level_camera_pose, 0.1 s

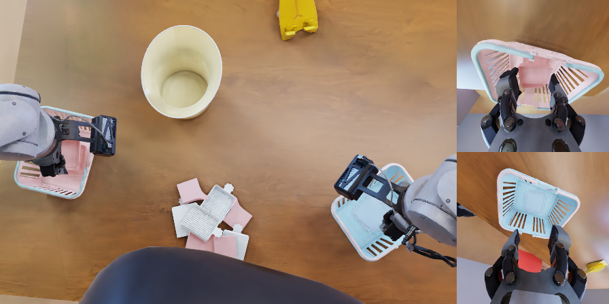R 289 929 65, 0 100 0, 61 0 80, 61. L -312 996 182, 1 100 1, 0 1 -100, 58. Camera 1055, 0 98 18, 100 0 0
R572732266500600500561500580061 L422749296501600501500501400058

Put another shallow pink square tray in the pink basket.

L422751295500600500500500400040
